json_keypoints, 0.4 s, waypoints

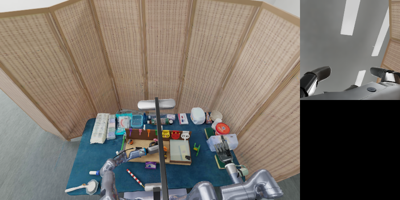R 320 -452 397, 54 2 84, 82 -23 -52, 68, tips -16 86 133, -23 146 135, -28 81 85, -45 82 78, -63 85 73. L 482 -32 95, 87 -16 -47, -22 -97 -8, 12, tips -6 95 114, 14 113 143, 16 84 79, 34 90 74, 51 88 66. Camera -105 22 1252, 69 -2 -73, -5 -100 -2
{"right": {"points": [255.6, -454.2, 295.9, 284.2, -441.6, 419.9, 356.7, -462.0, 373.8], "thumb": [-15.6, 85.6, 133.1], "index": [-22.7, 145.8, 134.6], "middle": [-28.2, 81.5, 85.3], "ring": [-45.0, 82.3, 77.6], "little": [-63.1, 85.1, 72.5]}, "left": {"points": [377.4, -12.8, 151.3, 478.2, -47.7, 94.1, 485.4, -16.4, 96.8], "thumb": [-6.1, 94.8, 113.8], "index": [14.3, 112.8, 143.5], "middle": [16.2, 84.1, 79.2], "ring": [34.1, 89.5, 73.6], "little": [51.4, 87.7, 66.4]}}

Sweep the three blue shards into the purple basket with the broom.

{"right": {"points": [255.7, -454.3, 295.8, 282.3, -441.1, 421.1, 358.6, -462.5, 372.6], "thumb": [-15.5, 86.3, 132.5], "index": [-22.7, 145.2, 134.7]}, "left": {"points": [346.5, 1.1, 148.3, 447.5, -31.7, 91.5, 452.8, -12.5, 93.3], "thumb": [-6.0, 94.8, 113.9], "index": [14.3, 112.7, 143.4]}}
